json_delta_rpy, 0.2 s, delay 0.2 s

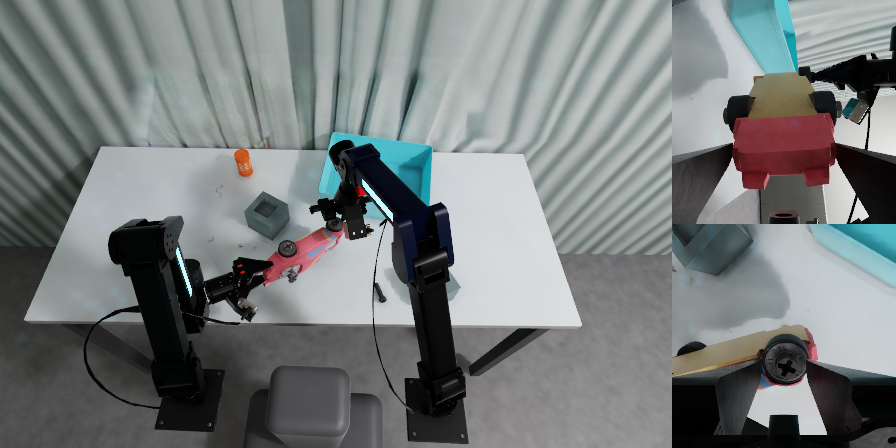R 411 -30 171, 3 23 -97, 39 -90 -20, 38. L 275 135 131, 50 -85 -17, -7 -23 97, 91. Camera -142 -32 1003, 54 0 -84, 4 -100 2

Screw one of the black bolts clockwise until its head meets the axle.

{"right": {"position": {"x": -0.1, "y": -0.2, "z": 0.3}, "grip": 0.41}, "left": {"grip": 0.54}}
